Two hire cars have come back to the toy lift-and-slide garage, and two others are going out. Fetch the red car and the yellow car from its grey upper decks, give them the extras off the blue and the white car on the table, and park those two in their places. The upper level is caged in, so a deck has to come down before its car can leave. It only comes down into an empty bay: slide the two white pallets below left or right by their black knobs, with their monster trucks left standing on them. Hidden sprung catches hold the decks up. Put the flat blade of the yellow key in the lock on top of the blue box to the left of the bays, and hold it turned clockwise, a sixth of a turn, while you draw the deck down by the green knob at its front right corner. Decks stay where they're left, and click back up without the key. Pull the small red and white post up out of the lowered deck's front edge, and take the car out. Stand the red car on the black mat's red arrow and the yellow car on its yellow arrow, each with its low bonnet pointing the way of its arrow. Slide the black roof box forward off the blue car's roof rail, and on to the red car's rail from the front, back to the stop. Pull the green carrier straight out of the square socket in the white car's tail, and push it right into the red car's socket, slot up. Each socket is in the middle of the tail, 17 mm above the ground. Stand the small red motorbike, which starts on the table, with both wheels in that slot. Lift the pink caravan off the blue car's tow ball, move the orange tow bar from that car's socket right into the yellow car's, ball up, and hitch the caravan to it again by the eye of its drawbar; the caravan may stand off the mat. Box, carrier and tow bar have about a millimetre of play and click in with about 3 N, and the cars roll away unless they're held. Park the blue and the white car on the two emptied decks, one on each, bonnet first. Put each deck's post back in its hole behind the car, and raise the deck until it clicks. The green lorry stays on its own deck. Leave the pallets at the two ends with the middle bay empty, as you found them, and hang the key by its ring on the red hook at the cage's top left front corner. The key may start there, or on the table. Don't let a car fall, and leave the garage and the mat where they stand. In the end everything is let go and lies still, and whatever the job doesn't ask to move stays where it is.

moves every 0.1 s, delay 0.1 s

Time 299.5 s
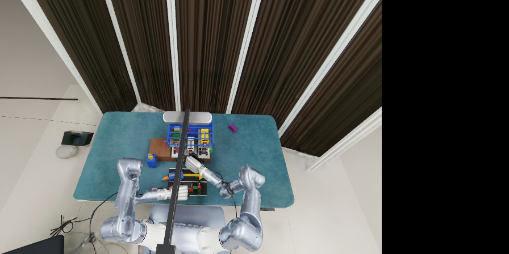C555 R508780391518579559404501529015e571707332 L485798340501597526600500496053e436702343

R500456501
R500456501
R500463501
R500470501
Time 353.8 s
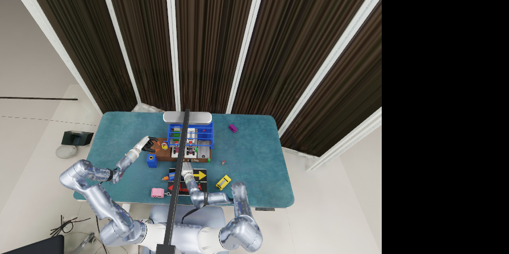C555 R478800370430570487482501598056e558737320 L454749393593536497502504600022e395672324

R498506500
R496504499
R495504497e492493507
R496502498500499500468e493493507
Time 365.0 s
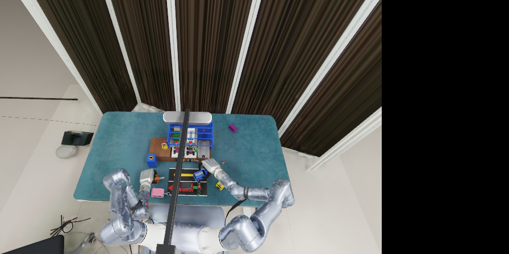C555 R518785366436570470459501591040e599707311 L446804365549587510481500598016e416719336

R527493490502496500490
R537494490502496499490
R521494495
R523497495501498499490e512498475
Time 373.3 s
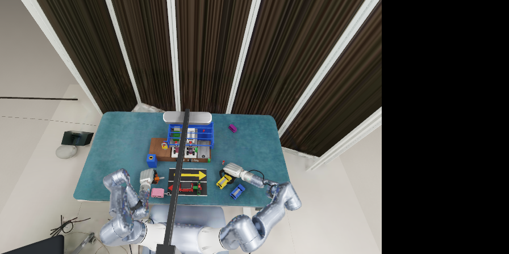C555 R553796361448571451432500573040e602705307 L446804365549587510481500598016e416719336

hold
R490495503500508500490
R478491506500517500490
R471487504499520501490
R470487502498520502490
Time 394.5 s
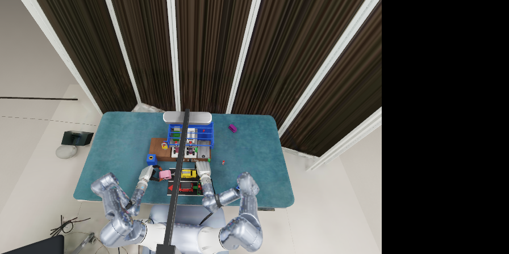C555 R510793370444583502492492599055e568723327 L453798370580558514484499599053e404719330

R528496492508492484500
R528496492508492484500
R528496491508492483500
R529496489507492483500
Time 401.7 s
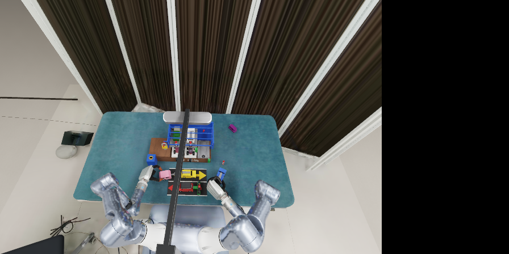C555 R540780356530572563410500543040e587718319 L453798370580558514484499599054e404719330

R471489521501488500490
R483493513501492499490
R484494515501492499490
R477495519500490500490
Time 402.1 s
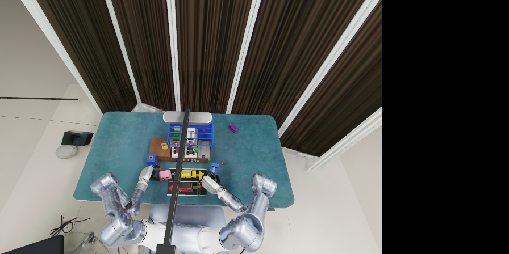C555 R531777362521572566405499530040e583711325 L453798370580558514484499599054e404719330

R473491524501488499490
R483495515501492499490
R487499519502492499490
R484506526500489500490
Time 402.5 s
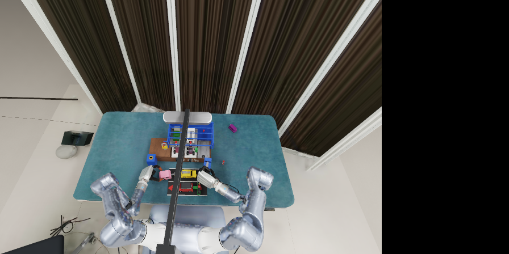C555 R523775370511572569401499517040e577705330 L453798370580558514484499599054e404719330

R483504531502488499490
R495511529502492498490
R505519528502496498490
R507518521
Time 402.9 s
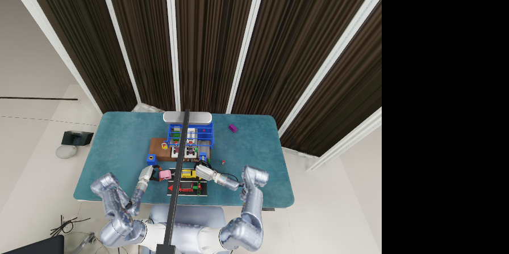C555 R519778381502572570400499504040e573705332 L453798370580558514484499599054e404719330

R503511522
R500507526
R501504531
R500502530
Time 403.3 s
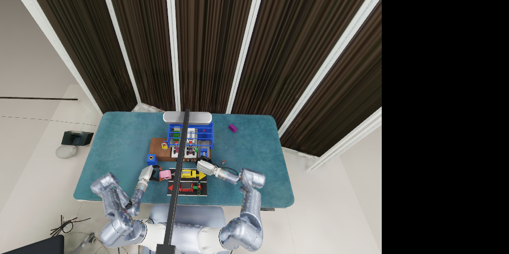C555 R521782391502572570400500503040e571711331 L453798370580558514484499599054e404719330

R500501519
R500502515
R500503515
R501502516
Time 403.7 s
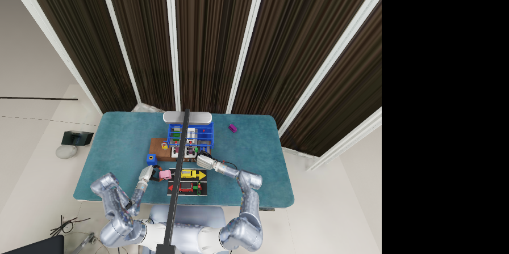C555 R521782399502571570400500503040e569714331 L453798370580558514484499599054e404719330

R501503513
R500504510
R500504508
R501504507
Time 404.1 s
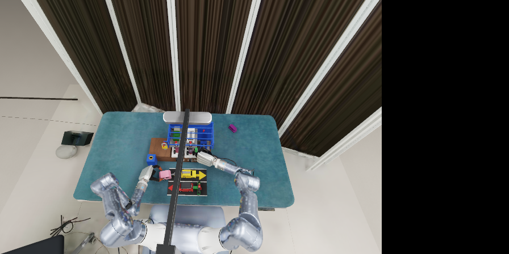C555 R521783404502571571400500503040e567718330 L453798370580558514484499599054e404719330

R501504507
R501503504
R500504503
R501506502
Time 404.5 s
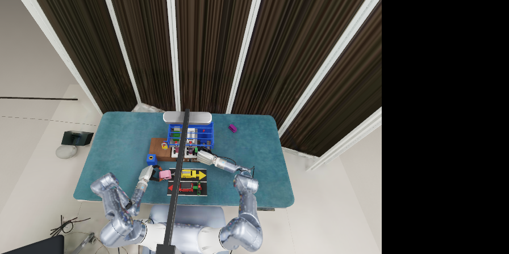C555 R521784407502571571400500503040e567722328 L453798370580558514484499599054e404719330

R501505501
R501503501
hold
hold
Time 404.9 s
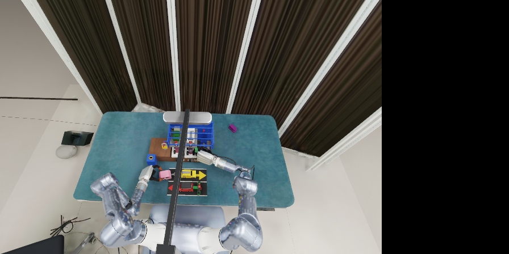C555 R521785407502571571400500503040e566724327 L453798370580558514484499599054e404719330

R501502500
R501502500
hold
hold
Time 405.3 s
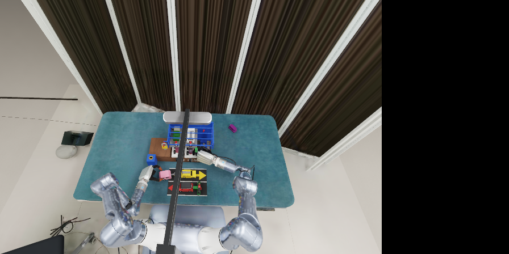C555 R521785407502570571400500503040e566724327 L453798370580558514484499599054e404719330

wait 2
R500501500499500500520
R500501500499500500520
R500501500500500500509
hold
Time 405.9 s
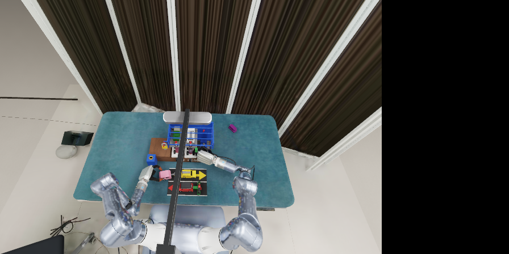C555 R522785407503571570400500504048e566725327 L453798370580558514484499599054e404719330

R499499499
R499498499
R498498499
R498494489
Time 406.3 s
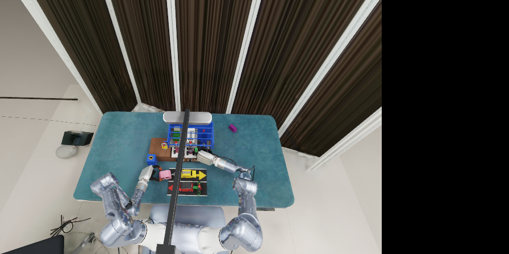C555 R522786407503571570400500504049e566724327 L453798370580558514484499599054e404719330

R498491479
R499488473
R500487472
R508487473499502502500
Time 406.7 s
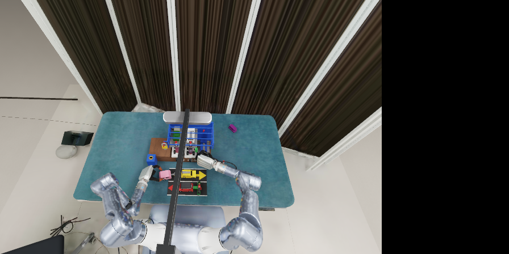C555 R521784398503571571400501503049e569715330 L453798370580558514484499599054e404719330

R517488473500505503500
R516491481500505502500
R522496490499507503477
R531497496501509503477
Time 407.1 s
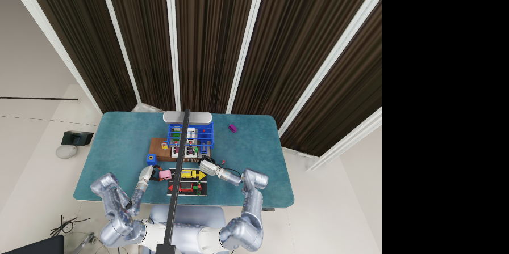C555 R527781389506571570400499509046e575710330 L453798370580558514484499599054e404719330

R534500496501509502492
R533503496501509502500
R532506498502509501500
R529507498502508501500
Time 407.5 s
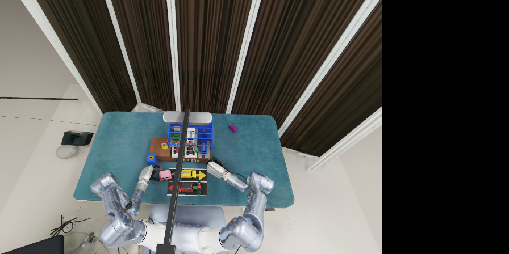C555 R540783386513571569402497522030e581712326 L453798370580558514484499599054e404719330

R517503498502504501500
R511506501501504500500
R508509502500505499500
R507510502500505499500
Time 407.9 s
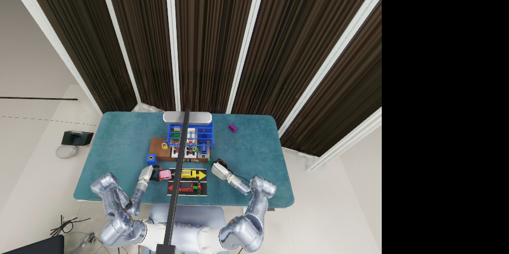C555 R547787386519571568404497529030e583716323 L453798370580558514484499599054e404719330

R506508502500504499500
R505506502501503499500
R504504502501502499500
R504504502500502500500
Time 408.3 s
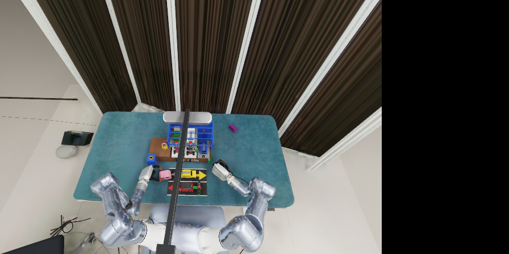C555 R550791386524571566406499534030e583719322 L453798370580558514484499599054e404719330

R504503502500502500500
R504503502501503499500
R503502502
hold
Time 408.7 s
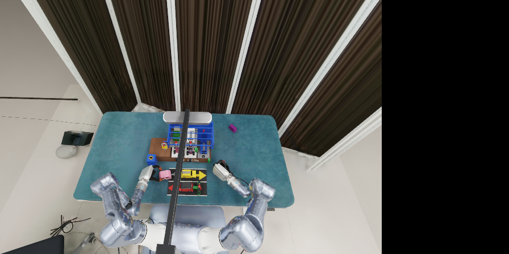C555 R552793386527571565407500537030e583720321 L453798370580558514484499599054e404719330

hold
R500498501
R500498501
R499498501
R499498501
R499498501
R499498501
R500498501
R500498501
R500498501
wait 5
R502506506
R504512512
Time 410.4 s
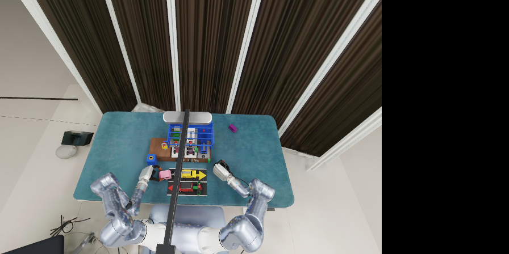C555 R552793387527571566407500538030e583721320 L453798370580558514484499599055e404719330

R503511508
R502510506
R503511507
R503510506
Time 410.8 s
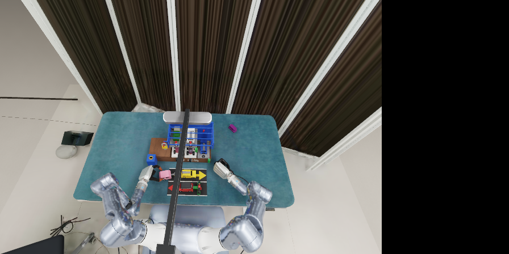C555 R554797391527571566408499538030e581726319 L453798370580558514484499599055e404719330

R502508505
R501507503
R501507502
R501507503
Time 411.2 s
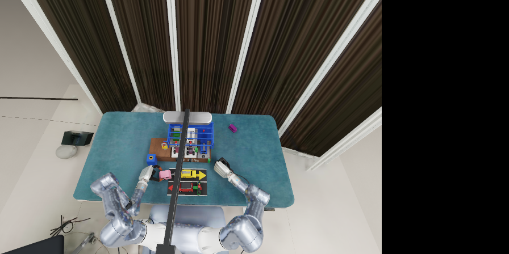C555 R555799393527570566408499538030e579730317 L453798370580558514484499599055e404719330

R501507503
R501505502
R500505500
R500503500
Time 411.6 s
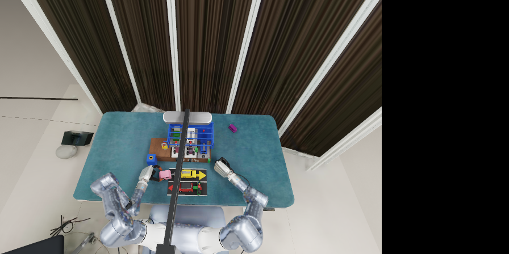C555 R555801395527570566408499538030e578733315 L453798370580558514484499599055e404719330

R499503499
R500502499
R500502498
R500502498
R500502499
R500502499
R500502499
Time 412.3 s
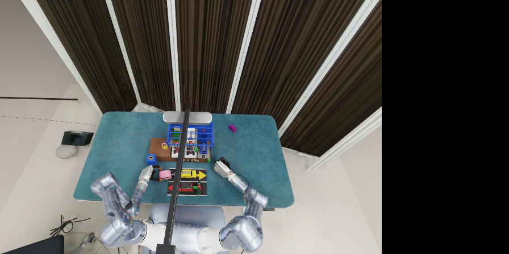C555 R555801395527570566408499538030e578733315 L453798370580558514484499599055e404719330

R500502498
R499502498
R500502499
hold
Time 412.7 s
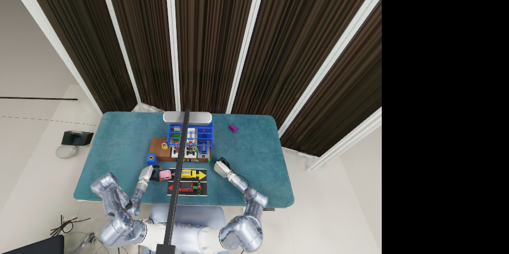C555 R555801394527570566408499538030e578733315 L453798370580558514484499599055e404719330

hold
R500502498499500500495
R500502498499500500495
R500501499499500500489
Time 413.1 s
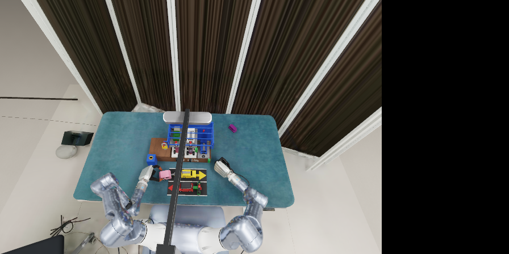C555 R555802394527571566408499538028e578733315 L453798370580558514484499599055e404719330

R500500500500500499489
R500500501500500499491
R500500501500500500494
R501500501500500500495
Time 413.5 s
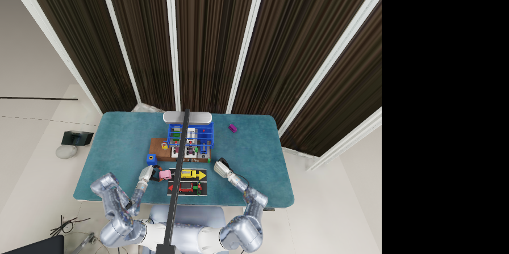C555 R555802394527571565408500538011e578733315 L453798370580558514484499599055e404719330

R500500500500500500495
R500501499500500500495
R500501499500500500505
hold
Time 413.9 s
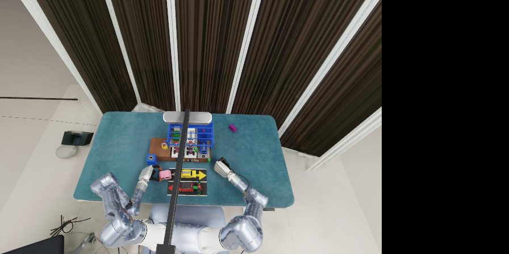C555 R555802394527571565408500538011e578733315 L453798370580558514484499599055e404719330

hold
hold
R497484500500498500500
R494469499500497500500
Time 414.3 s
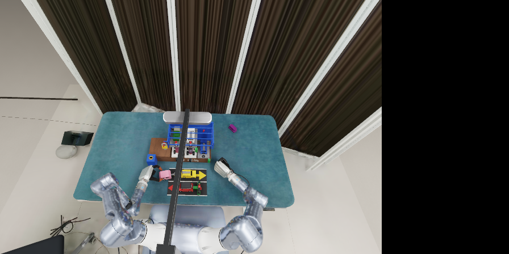C555 R555801394527571565407500538011e578731316 L453798370580558514484499599055e404719330

R484455500500492501500
R475452499500488501500
R466454499501486500500
R462458499500487499500
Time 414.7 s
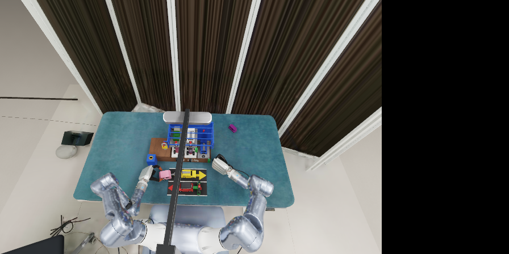C555 R547785393518571568403499526011e581715325 L453798370580558514484499599055e404719330

R461472500500489499500
R464484503500491500500
R467493502500492500500
R471501505501494500500
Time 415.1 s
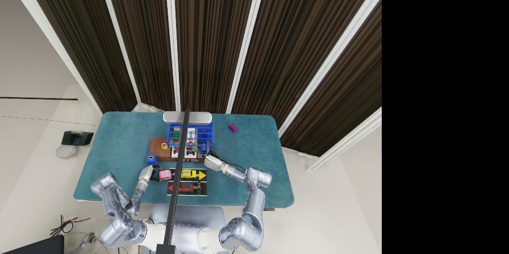C555 R532775394507571570401500511011e576705331 L453798370580558514484499599055e404719330

R477509505500496500500
R482511505500497499500
R488507504
R492506505500498500500
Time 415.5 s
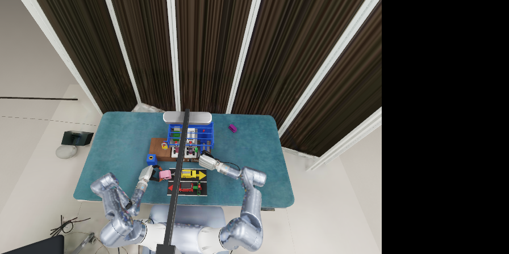C555 R524778396504571571400500505011e571708332 L453798370580558514484499599055e404719330

R494507506
R496507506
R497507504
R498505503
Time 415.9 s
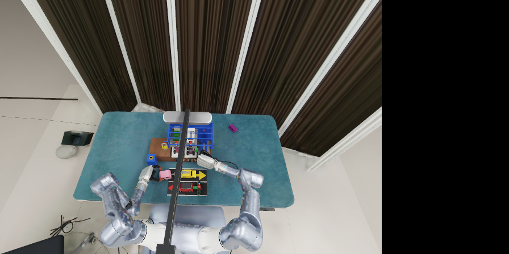C555 R521780398502571571400500504011e570712332 L453798370580558514484499599055e404719330

R499506503
R500507503
R500506503
R500504501
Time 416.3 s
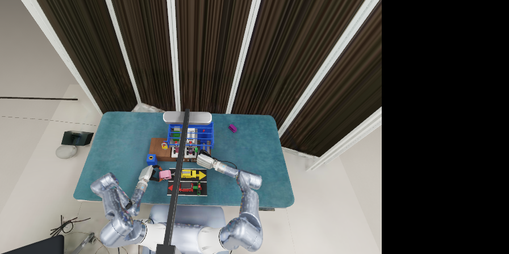C555 R521782400502571571400499504011e569714331 L453798370580558514484499599055e404719330

hold
hold
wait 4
R500503500
R500504500
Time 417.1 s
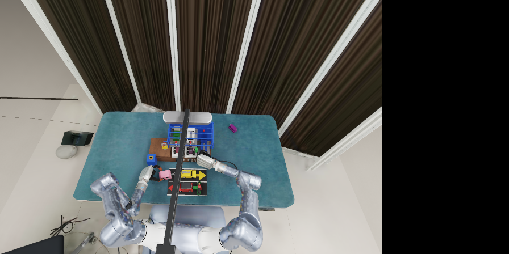C555 R521783400503571571400500504011e569716330 L453798370580558514484499599055e404719330

R500506500
R500505500
R500506500
R500506500
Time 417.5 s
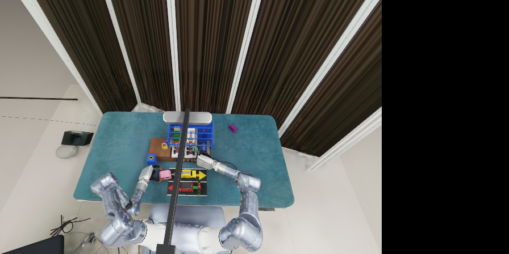C555 R521785400503571571400500504011e568718330 L453798370580558514484499599055e404719330

R500504500
hold
hold
hold
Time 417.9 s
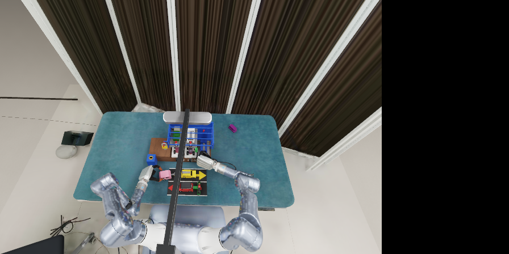C555 R521786400503571571400500504011e568720329 L453798370580558514484499599055e404719330

R500500500500500500521
R500500500500500500521
R500500500500500500510
hold
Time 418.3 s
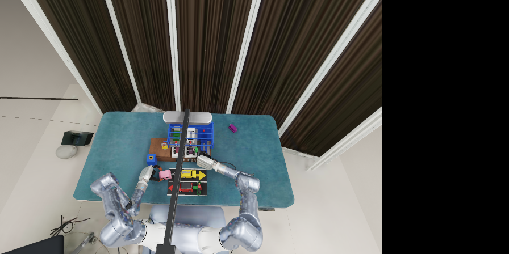C555 R521786400503571571400500504020e568719329 L453798370580558514484499599055e404719330

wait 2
R500492490500500500511
R500483480500500500511
R510486476495497501507
R518494478492495501500
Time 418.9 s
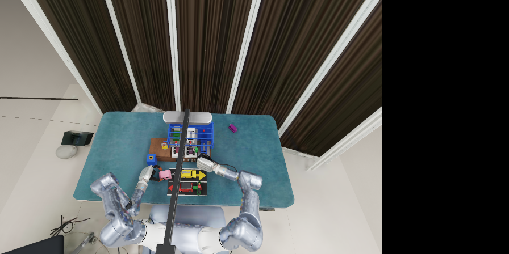C555 R521784394502571570400500502029e570714331 L453798370580558514484499599055e404719330

R520499484494496499500
R515505493496497500500
R511509499497497500500
R508511501498497500500
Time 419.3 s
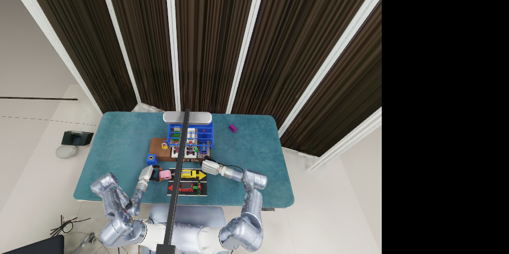C555 R528785389498578563400500497029e574711330 L453798370580558514484499599055e404719330

R505507501
R502506503
R500505504
R499505504
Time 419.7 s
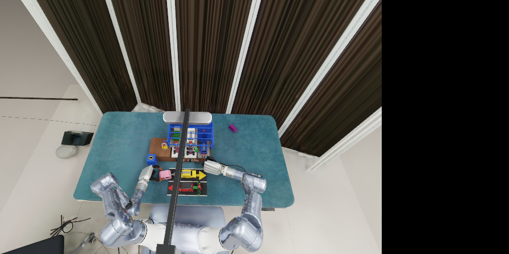C555 R530788389497579562400500495029e574717328 L453798370580558514484499599055e404719330

R499505504
R499505504
R500504503
R500503502
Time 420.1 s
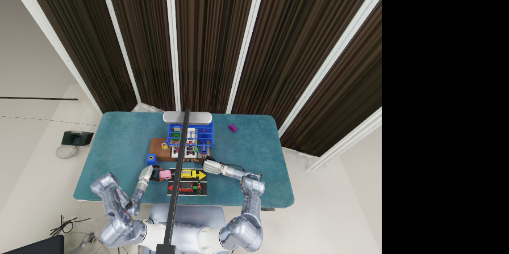C555 R529790391496579562400499495029e573721326 L453798370580558514484499599055e404719330

R499502501500500499474
R499501500500500499474
R500499501500500500494
R500499501500500500495
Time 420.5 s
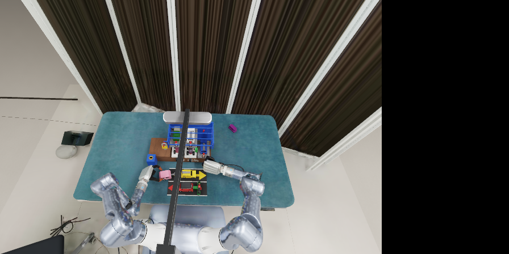C555 R529791391497579561400500495016e573722326 L453798370580558514484499599055e404719330

R500499501500500500495
R500499501500500500495
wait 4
R500495500
R500491500
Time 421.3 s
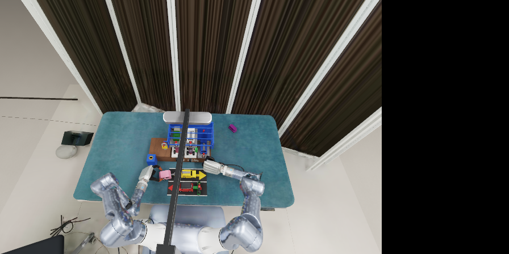C555 R529791391497579561400500495016e573720326 L453798370580558514484499599055e404719330

R500475500
R500462500
R500456500
R500455500
